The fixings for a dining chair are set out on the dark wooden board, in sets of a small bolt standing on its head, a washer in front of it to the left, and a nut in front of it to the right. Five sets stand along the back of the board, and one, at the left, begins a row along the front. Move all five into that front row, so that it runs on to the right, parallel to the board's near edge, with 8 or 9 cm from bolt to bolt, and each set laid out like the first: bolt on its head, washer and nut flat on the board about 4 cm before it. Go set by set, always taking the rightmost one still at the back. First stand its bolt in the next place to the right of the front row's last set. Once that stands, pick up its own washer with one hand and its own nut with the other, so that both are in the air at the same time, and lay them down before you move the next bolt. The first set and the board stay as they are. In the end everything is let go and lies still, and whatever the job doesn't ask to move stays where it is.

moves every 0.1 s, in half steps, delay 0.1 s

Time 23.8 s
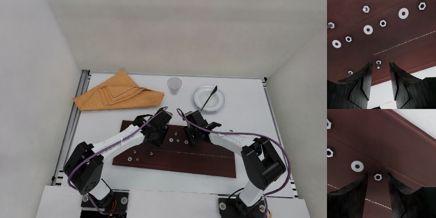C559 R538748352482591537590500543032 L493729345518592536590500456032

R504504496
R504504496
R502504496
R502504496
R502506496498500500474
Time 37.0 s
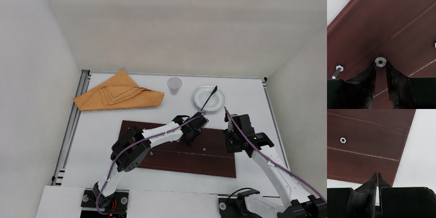C559 R574723335494591542599500513002 L533746352528591529572500431019

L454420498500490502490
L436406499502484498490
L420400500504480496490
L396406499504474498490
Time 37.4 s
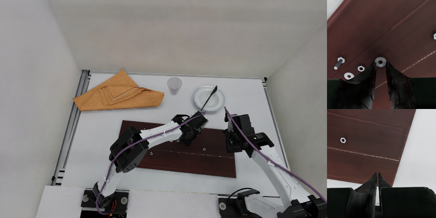C559 R574723335494591542599500513002 L530741350527592529573500431019

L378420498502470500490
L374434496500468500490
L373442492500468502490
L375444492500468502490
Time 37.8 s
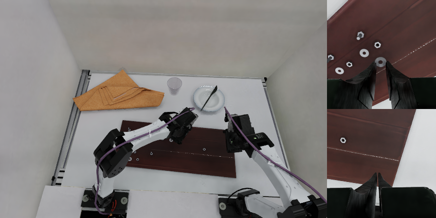C559 R574723335494591542599500513002 L516734350526592531579498439019

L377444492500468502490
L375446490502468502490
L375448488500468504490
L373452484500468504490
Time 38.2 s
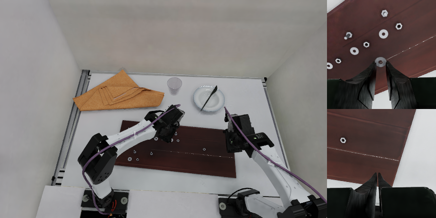C559 R574723335494591542599500513002 L502729349523591534586498448019

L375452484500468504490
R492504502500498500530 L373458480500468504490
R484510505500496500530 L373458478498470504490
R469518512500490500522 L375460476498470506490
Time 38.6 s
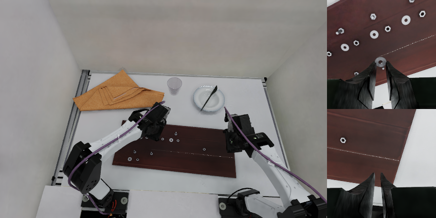C559 R574724335494591542599500513030 L488724349519591537591497459019

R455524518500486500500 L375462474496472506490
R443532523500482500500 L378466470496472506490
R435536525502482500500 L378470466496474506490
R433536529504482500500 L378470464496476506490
